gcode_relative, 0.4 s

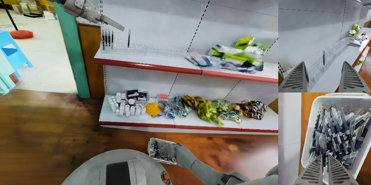R 388 -352 95, 40 -3 -92, -91 7 -40, 15. L 727 -4 911, 53 -74 -41, -81 -59 0, 119. Base. Head -14 42. Camera 46 15 1047, 72 -23 -65, -19 -97 14

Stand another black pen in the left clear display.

T1 G91 G1 X3.4 Y-0.1 Z-5.7 A0.0 B0.0 C0.0 S16.0
T2 G91 G1 X0.0 Y0.0 Z0.0 A0.0 B0.0 C0.0 S119.4
